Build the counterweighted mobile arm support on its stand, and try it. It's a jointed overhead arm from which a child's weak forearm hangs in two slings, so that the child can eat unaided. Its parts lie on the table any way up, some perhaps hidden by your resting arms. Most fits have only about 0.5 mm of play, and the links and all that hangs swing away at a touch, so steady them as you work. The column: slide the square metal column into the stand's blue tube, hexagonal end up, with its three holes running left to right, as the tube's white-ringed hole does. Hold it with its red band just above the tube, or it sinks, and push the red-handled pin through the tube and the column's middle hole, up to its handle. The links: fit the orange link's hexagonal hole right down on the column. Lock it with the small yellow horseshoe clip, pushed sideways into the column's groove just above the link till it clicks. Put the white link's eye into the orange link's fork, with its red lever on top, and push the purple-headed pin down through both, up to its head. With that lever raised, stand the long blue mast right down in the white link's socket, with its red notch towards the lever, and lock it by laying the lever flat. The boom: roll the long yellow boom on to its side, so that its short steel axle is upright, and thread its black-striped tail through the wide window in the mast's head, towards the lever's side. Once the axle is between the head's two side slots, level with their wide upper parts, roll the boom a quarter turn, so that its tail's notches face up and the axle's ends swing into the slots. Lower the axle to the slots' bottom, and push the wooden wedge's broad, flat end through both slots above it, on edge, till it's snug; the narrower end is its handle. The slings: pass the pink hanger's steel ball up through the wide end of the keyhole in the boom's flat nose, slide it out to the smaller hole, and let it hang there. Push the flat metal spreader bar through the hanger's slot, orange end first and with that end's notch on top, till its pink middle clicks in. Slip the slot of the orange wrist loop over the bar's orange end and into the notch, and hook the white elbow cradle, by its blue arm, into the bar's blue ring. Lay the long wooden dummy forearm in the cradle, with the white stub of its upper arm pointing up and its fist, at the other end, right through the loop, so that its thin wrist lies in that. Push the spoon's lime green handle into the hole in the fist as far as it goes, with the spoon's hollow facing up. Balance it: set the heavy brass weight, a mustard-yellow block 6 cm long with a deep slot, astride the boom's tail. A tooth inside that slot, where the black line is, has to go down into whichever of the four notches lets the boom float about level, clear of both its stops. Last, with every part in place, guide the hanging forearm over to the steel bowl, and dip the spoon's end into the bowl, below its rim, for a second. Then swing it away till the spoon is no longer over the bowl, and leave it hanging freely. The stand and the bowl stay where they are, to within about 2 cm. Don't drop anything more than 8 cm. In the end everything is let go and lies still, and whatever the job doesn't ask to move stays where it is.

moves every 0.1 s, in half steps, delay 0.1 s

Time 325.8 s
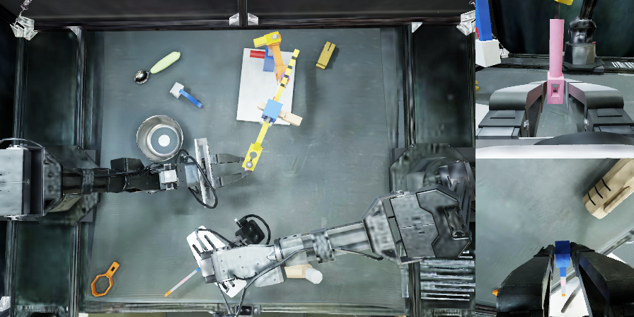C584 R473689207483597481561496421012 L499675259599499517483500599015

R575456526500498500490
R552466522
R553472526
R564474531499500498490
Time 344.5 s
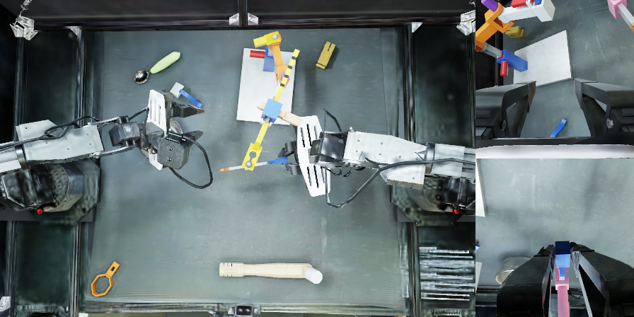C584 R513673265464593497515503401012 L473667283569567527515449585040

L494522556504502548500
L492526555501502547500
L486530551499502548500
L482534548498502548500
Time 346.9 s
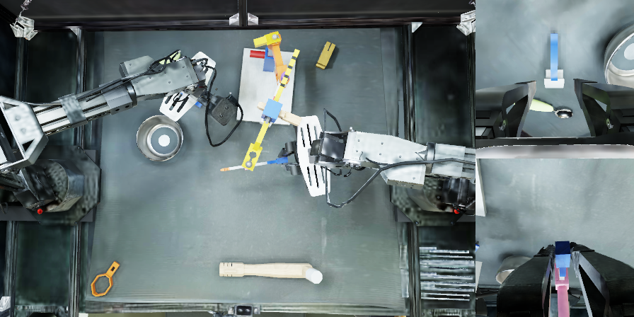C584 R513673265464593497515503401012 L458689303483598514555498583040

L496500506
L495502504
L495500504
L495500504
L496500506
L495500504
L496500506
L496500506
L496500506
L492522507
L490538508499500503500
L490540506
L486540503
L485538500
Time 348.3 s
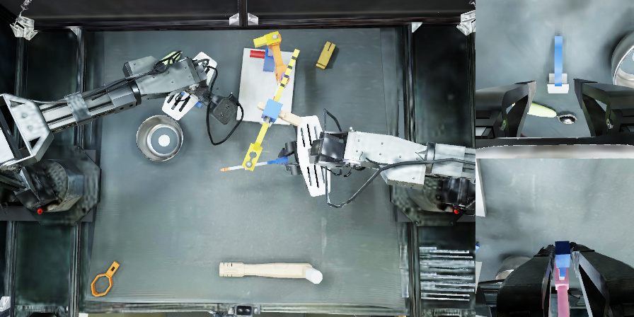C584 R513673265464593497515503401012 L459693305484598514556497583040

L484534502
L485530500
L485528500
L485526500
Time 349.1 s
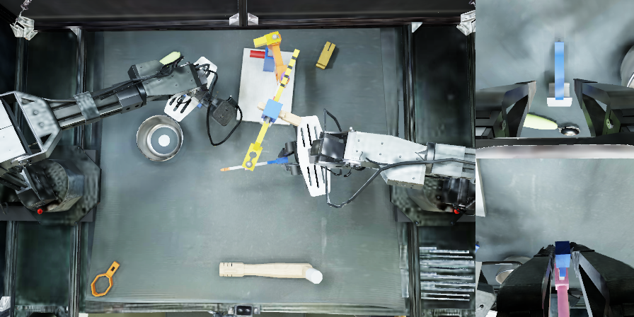C584 R513673265464593497515503401012 L458701306484598514556497583040

L486512497
L486510497
L487508499
L486508497
L486508497
L487508499
L487508499
L488508496
L488506496
L487506499
L488508496
L487506499
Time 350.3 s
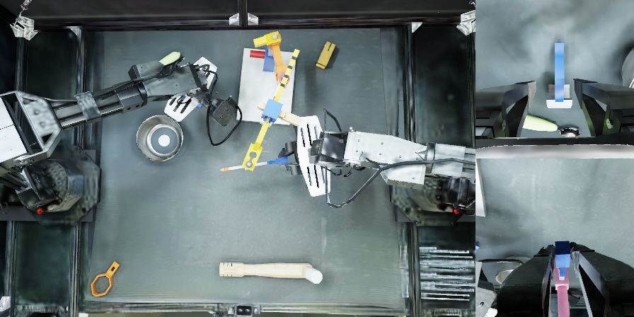C584 R513673265464593497515503401012 L458702306484598514556497583040

L490506497
L490506497
L491504499
L491504499
L492504497
L492504497
L491504499
L491504499
L492506497
L492504497
L492504497
L492504497
L490506496499500503500
L488508496
L493504498
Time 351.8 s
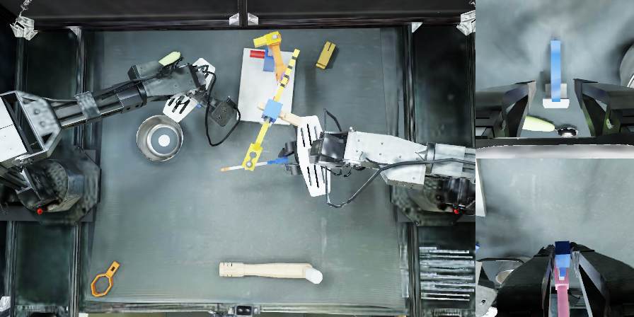C584 R513673265464593497515503401012 L456702305483598514556498583040

L498500501
L501498502
L501496502
L503496503
L503496503
L503496503
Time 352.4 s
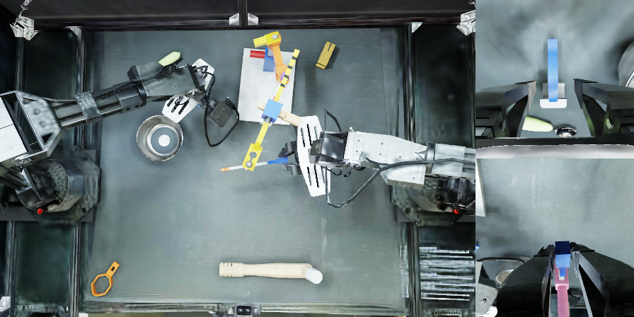C584 R513673265464593497515503401012 L456703305482597513556499583040

L503496503
L503496503
L503496503
L503496503
L503496503
L503496503
L503496503
L505498502
L505498502
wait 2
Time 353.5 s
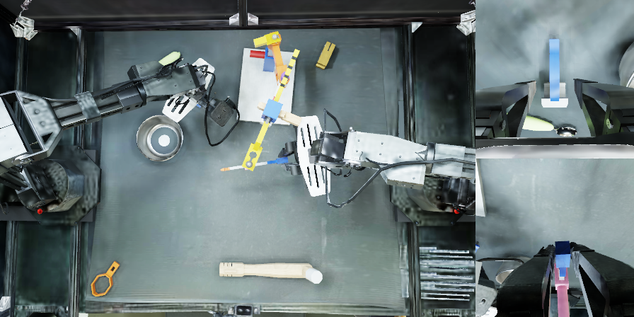C584 R513673265464593497515503401012 L456702305482597513556499583040

L500500500500500500460
L500502500500500500460
L500502500500500500473
L500502500500500500493
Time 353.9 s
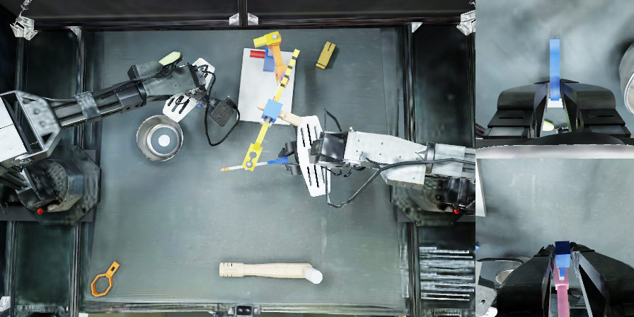C584 R513673265464593497515503401012 L456702305482597513556499583007

L500502500500500500494
L500502500500502500494
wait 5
R499500503500496500490 L500482500
R499500503500494500490 L500464500
R498500512500486500490 L504450499499500498494
R495500521500478500490 L509440501498498494494
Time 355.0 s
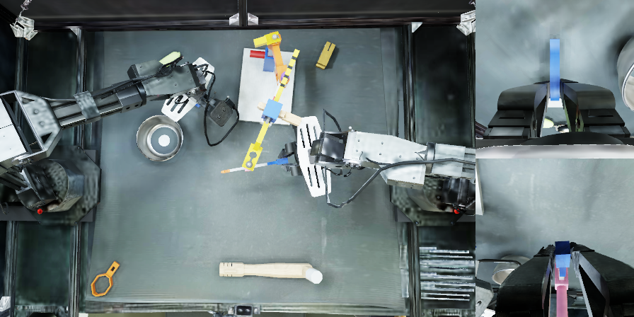C584 R513673265464593496519503402012 L456700305481597513557500582007

R491500527499472498490 L521442498489498489494
R487500527499468498490 L531446496483500483494
R485500527500468500490 L542454492473500476494
R485498527498468501490 L549458487467502472494
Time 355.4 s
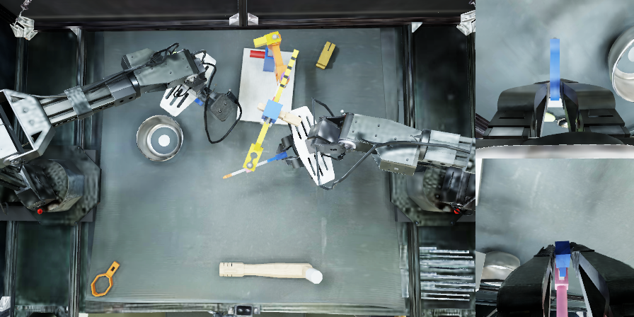C584 R512673268466594490538503407012 L459693304486599505557504582007

R487498520498476501490 L549464483463504472494
R489498515498484501490 L546472480463504472494
R491496510500492500490 L544480474461506472494
R493496509 L541482473461506472494
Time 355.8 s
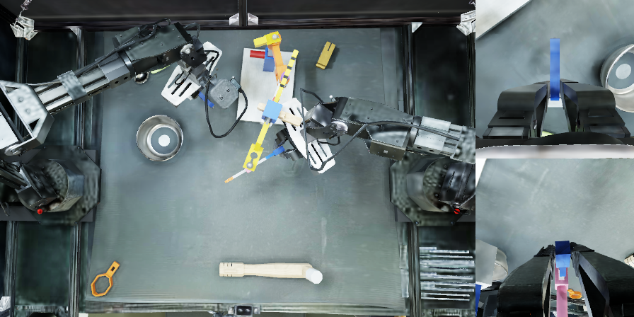C584 R511674270468593484551503414012 L466687302503599484562511578007

R494498507 L538484472461508472494
R495498509 L538486472460508471494
R495498509 L536488471462508470494
R494498507 L535488469462508470494
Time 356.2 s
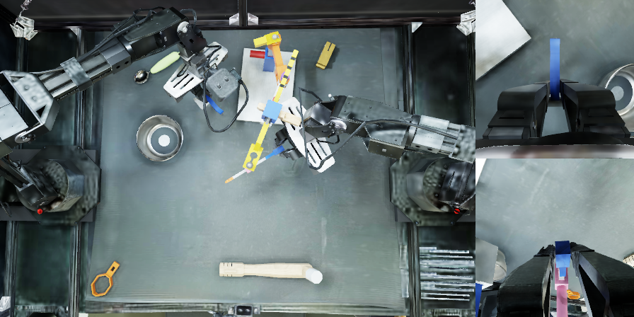C584 R511673270469594484552503414012 L472684298517591462569517571007

R494498507 L535488469462506470494
R495498509 L534490467460506471494
R495498509 L535488469461506468494
R495498509 L534490467461506468494
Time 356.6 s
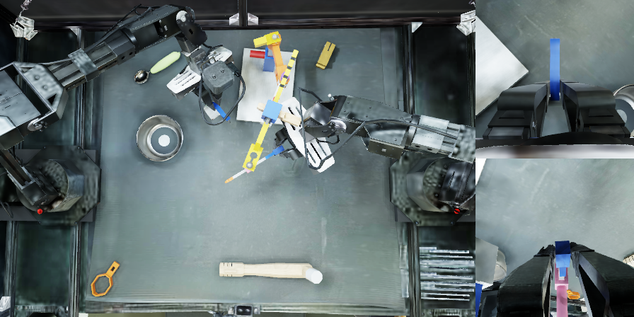C584 R511673270469594484552503415012 L477683293529577442575519563007

R494498507 L537490468463504467494
R496498506 L537492468463504467494
R500498504 L538494466463502467494
R499498503 L538494466463502465494
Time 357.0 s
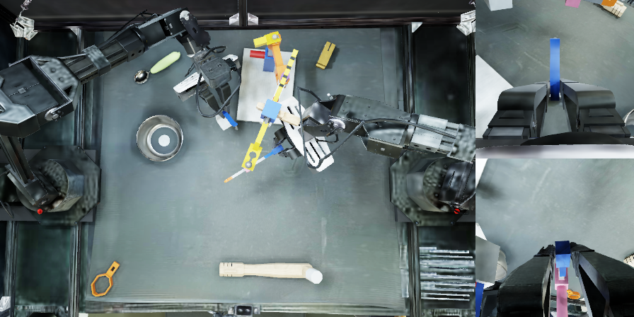C584 R510673270469594484552503415012 L483683288539557427581516556007

R500498504 L539496467463500465494
R500498504 L539496467463500467494
R500498504 L538496470468498468494
R500498504 L538494470473500470494
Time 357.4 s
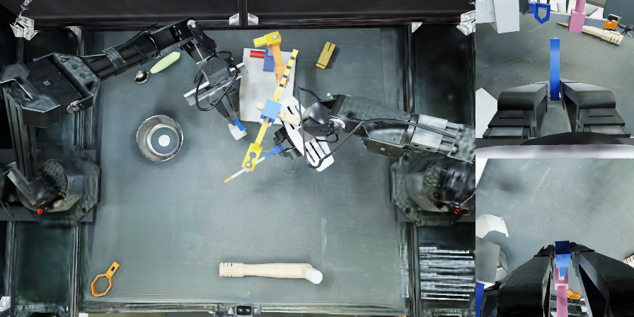C584 R510673270469594484552503415012 L489683284548533418584510553007

R500498504 L527494476481500480494
R499498503 L525492477485500484494
L524490480487500484494
L525490482489500483494
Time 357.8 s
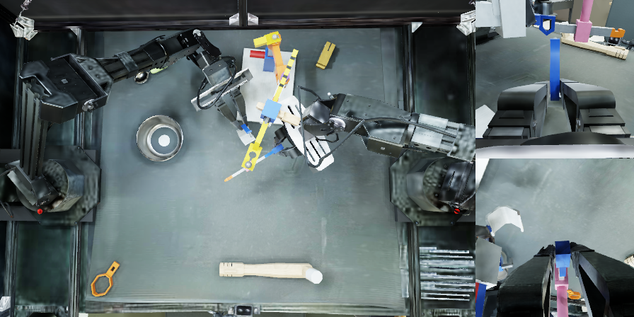C584 R511673271469594484552503414012 L492684282552518416584506553007

L523488482490500485494
L521490483490500487494
L519490484490500487494
L519492484492502486494
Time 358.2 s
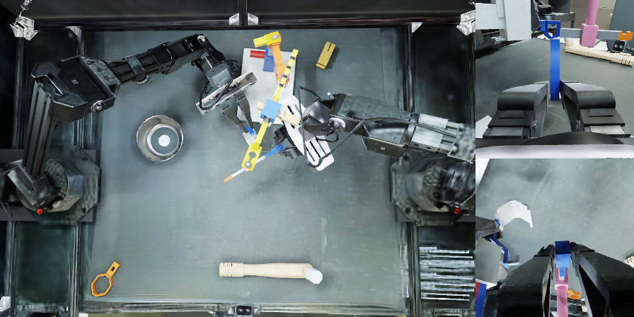C584 R510673271469594484552503414012 L495685281554510416584502554007

L516490485494502490494
L510488487495502493494
L506488489496502495494
L504488490
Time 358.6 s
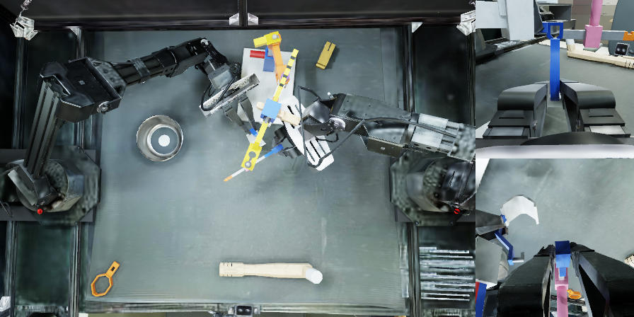C584 R510673271468594484552503414012 L497685280554506416584500554007

L504488490
L505488491
L505488491
L504488490
L505488491
L504488490
L504488490
L505488491
L505488491
L504488490
L505488491
L504488490
L505488491
L509484479
L515480468498502494494
L518478463498504494494
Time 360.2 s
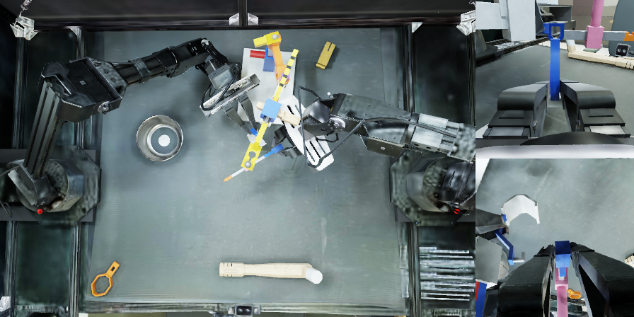C584 R510673271468594484552503415012 L498685280554506416584500554007

L512480470498504494494
L509480475
L509482479
L509482479
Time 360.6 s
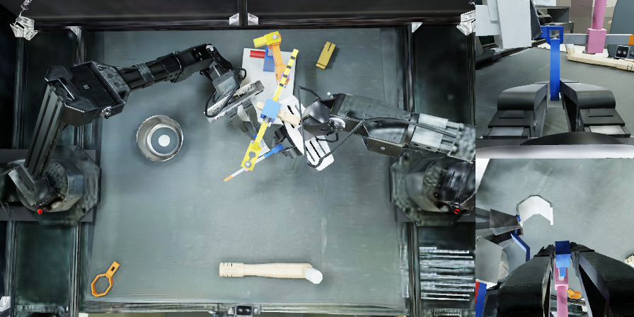C584 R510673271468594484552503414012 L500685276553505416585499553007

L508482477
L505482479
L503484481
L501482487
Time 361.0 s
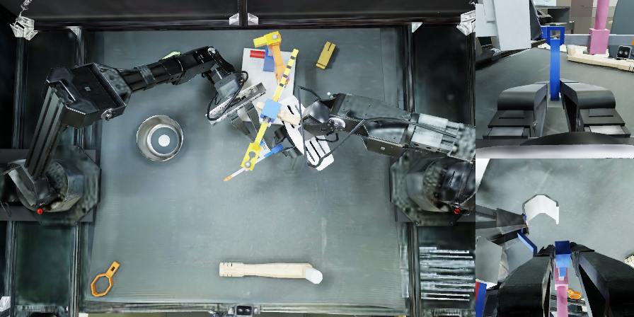C584 R510673271468594484552503415012 L501685275553505416584499553007

L501486491499500498494
L499490496
L498488494
L497486493
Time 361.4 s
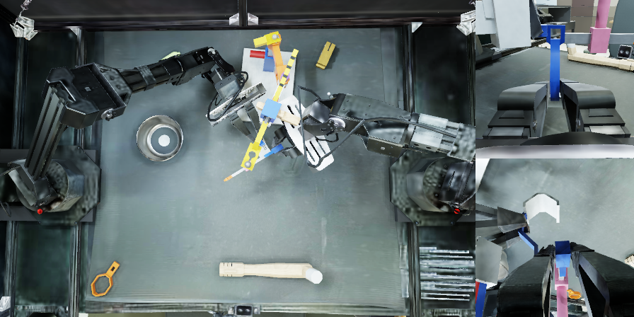C584 R510673271468594484552503415012 L501685275554505416584499554007

L497488493
L497488493
L498486494
L500486494
L500486494
L500486494
L499486496
L499486496
L500486496
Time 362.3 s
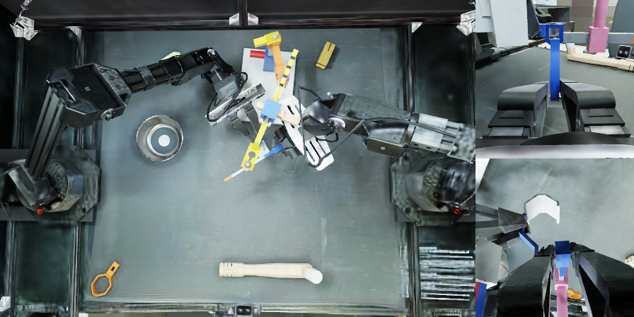C584 R510673271468594484552503414012 L500685274554505416584499554007

L500488496
L500488496
L501490497
L503492497
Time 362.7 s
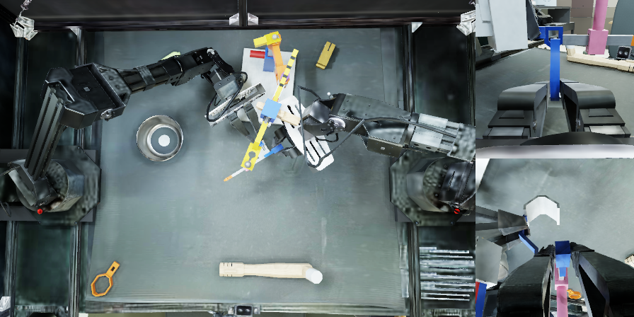C584 R510673271468594484552503414012 L500685274554505416584499554007

L503492497
L501492497
L501492497
L501492497
L501492497
L501492497
L501492497
L501492497
L501492497
L504490494
L508488493
L506490493
L506492493
L507492495
L505494496
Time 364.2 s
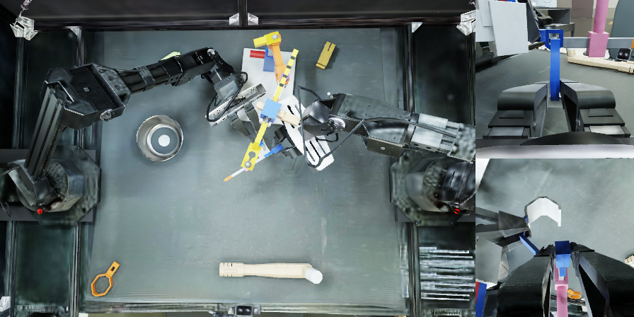C584 R510673271468594484552503414012 L501684274554504416584498554007

L505494496
L504494499
L504494499
L504494499
L504492499
L504494499
L504494499
L503496497
L504496499
hold
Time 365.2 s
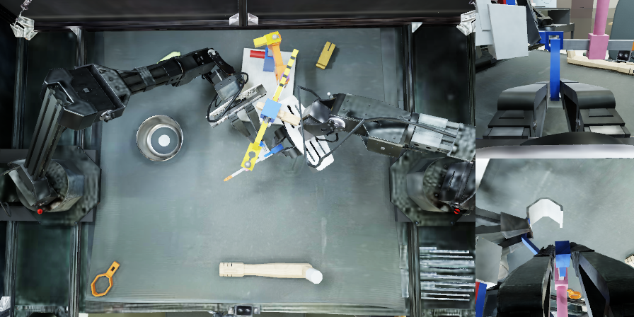C584 R510673271468594484552503414012 L501684274554504416584499554007

hold
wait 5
L502500495
L505502491
L506500489
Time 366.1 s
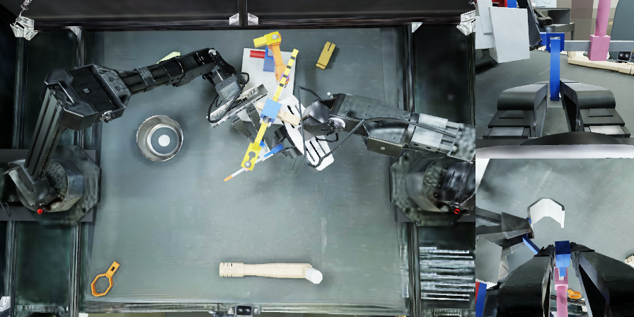C584 R510673271468594484552503414012 L502683273554504416584498554007

L506502487
L506502489
L506502489
L505502491
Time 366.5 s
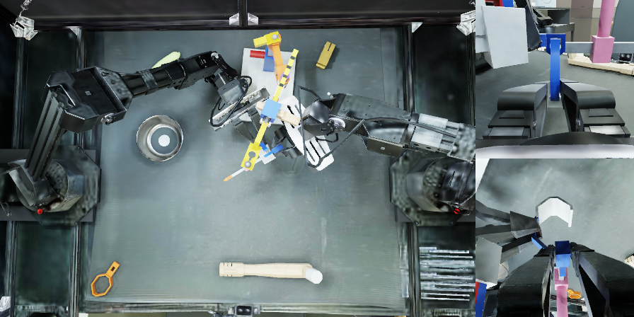C584 R510673271468594484552503414012 L503683271554504416584498553007

L502502493
hold
hold
hold
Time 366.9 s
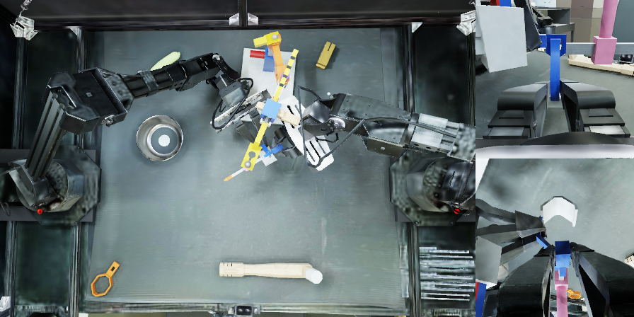C584 R510673271468594484552503414012 L504683270554504416584498553007

hold
L503508503
L508512503
L507514508502500499494
L507518506
L503522503
L501524504
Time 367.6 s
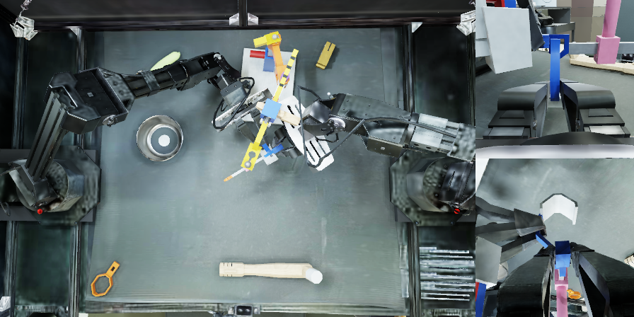C584 R510673271469594484552503415012 L504683271554505416584496553006

L501524502
L501522502
L501520502
L501520502
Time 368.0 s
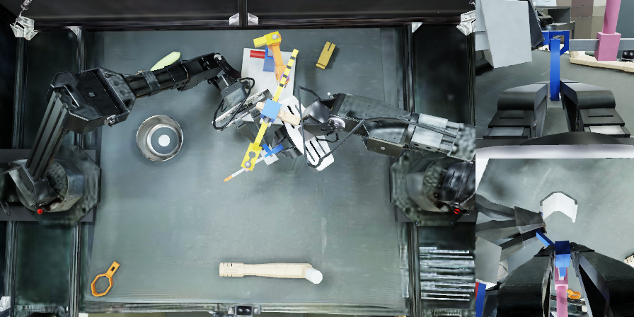C584 R510673271469594484552503415012 L504684271554505416584496554006

L501518502
L496516500497500503494
L491514495496500506494
L490514496496500506494
L492514497
L495512498
L495510498
L496510500
L495510498
L496510500
L496510500
L496510500
L495510498
L495510498
L496510500
L497508499
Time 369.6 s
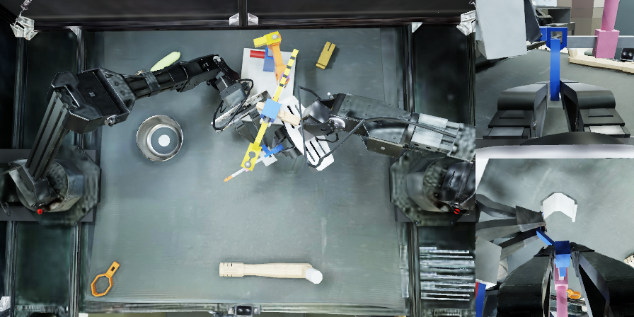C584 R510673271469594484552503415012 L504685270554504416584498554006

L496508500
L496508500
L496506500
L496508500
L496512500
L498514501
L498514501500500500526
L496516500499500503526
L496516500499500503520
L496516500
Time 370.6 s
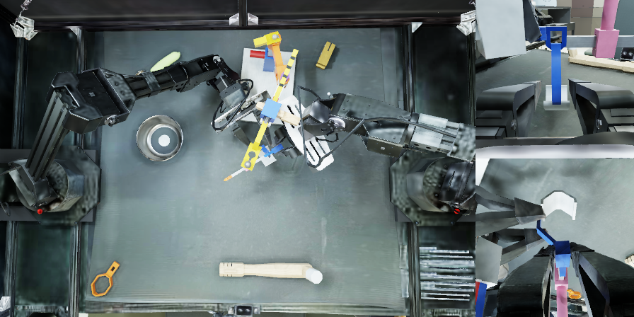C584 R510673271468594484552503414012 L504685270554504416584498554030

L489514511
L484514519
L474512536
L466510554498498505500
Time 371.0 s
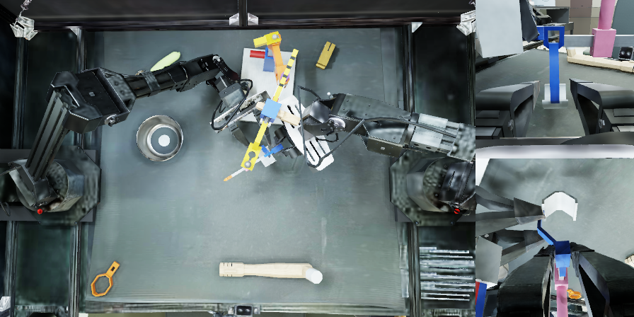C584 R510673271468594484552503414012 L503685271553504415585498553032

L462510550494498513500
L462508539493498520500
L462506513490498530500
L462502496489496539500
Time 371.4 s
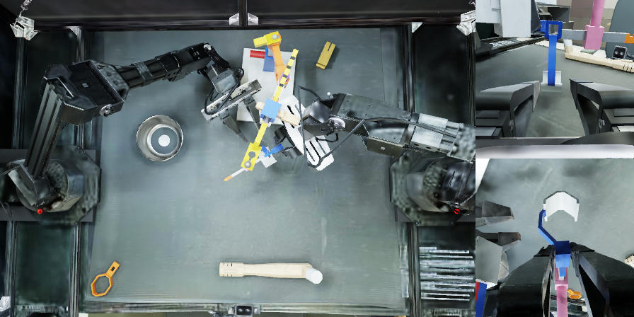C584 R510673271468594484552503415012 L497686277553506415584507553032

L463496487489496543500
L464496484489496543500
L463498482489496543500
L461500479490494545500
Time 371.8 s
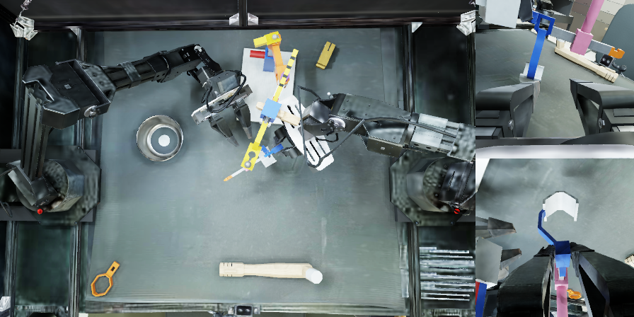C584 R510673271468594484552503415012 L492684274552513416578532553032

L460500475490494545500
L461498472490496545500
L460498471492496544500
L461498468492496544500
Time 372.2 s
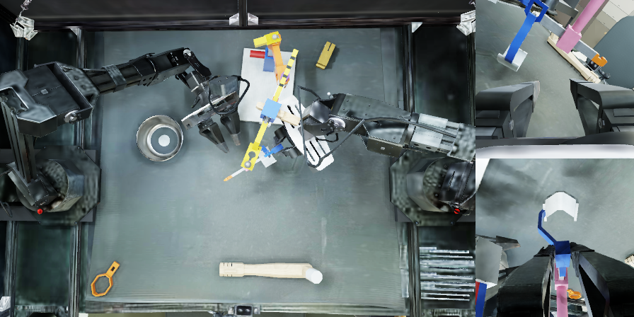C584 R510673271468594484552503415012 L486683270551522416564556553032

L459500462492496544500
L459502460492496544500
L458502459494496545500
L457502457494496545500
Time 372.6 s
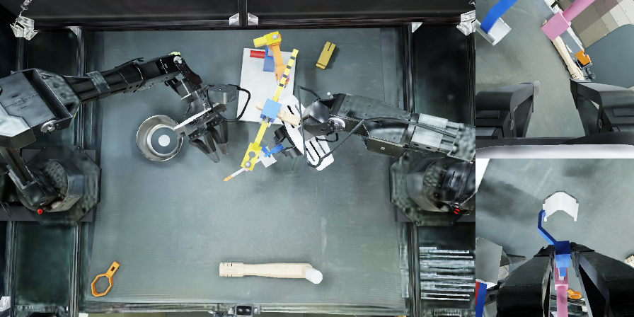C584 R510673271468594484552503415012 L481681264546530417544574551032

L456502453496494545500
L456502453497494546500
L455502451499494546500
L453502452499494546500
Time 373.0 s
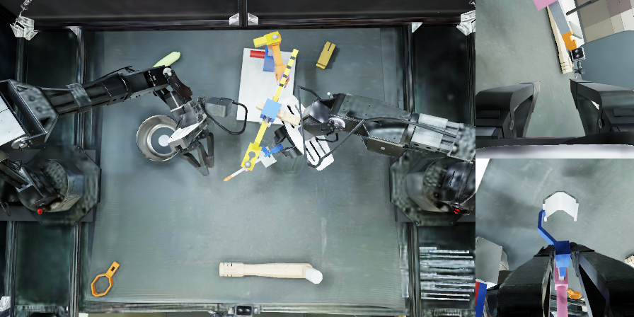C584 R510673271468594484552503415012 L475680257541540418519584550032

L452504448501494545500
L451506446501492547500
L449506443503492546530
L447508442505492545530
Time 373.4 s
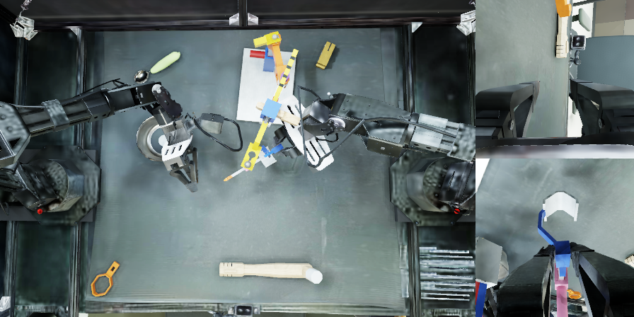C584 R510673271468594484552503415012 L468679248533550420492586550038

R500498500500502500490 L443508439507492545518
R499500498 L443510437509492546500
L460512460507496529500
R503500497500506500490 L460514460508496527500
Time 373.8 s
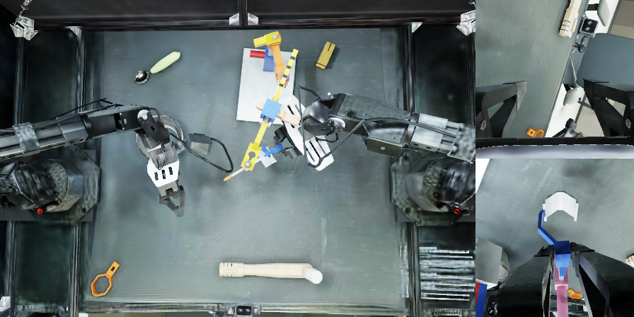C584 R510673271468594484551503414012 L459678237524560423468579552061

R504500494500510500490 L454516454510492535500
R503500492500508500490 L460514458507496529500
R506498489501508502490 L456516453511498528500
R507500486500510500490 L450518451513494532500
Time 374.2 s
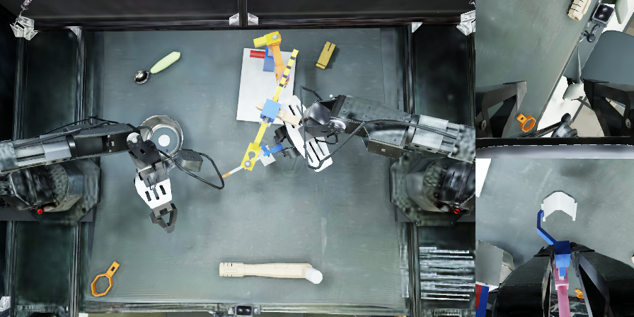C584 R510673271468594486546502411012 L453678229517566427453571553061

R507498486500510500490 L452520450512496530500
R507500486500510500490 L450522449514496529500
R508500488501510502490 L448524450516494530500
R508500488503510501490 L447524448516496528500
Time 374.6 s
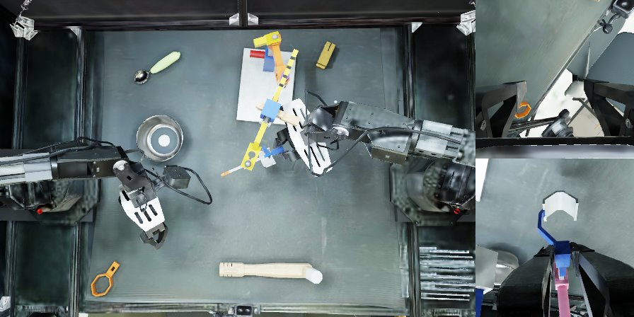C584 R511673270467594488539502408012 L445679220509573432440558555061

R507500486503510501490 L445526449517498528500
R507500486500510500490 L441530450520496529500
R507500486500510500490 L441532450521496526500
R506498489500510500490 L441536450521498526500
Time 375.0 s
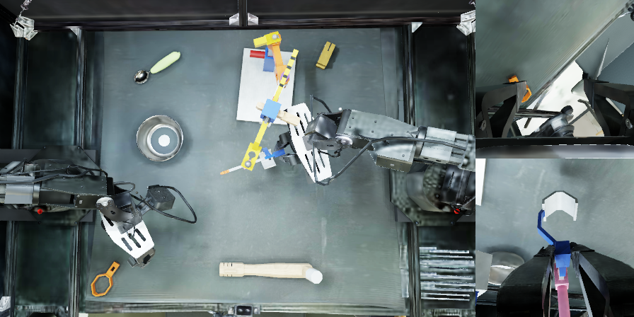C584 R511673269466593490532502405012 L436681210500580439430543557061

R506500489500508500490 L440538453523498525500
R506500489502508499490 L444538456522498523500
R506500489 L441542459523498521500
R506500489501502502490 L441546461525496520500
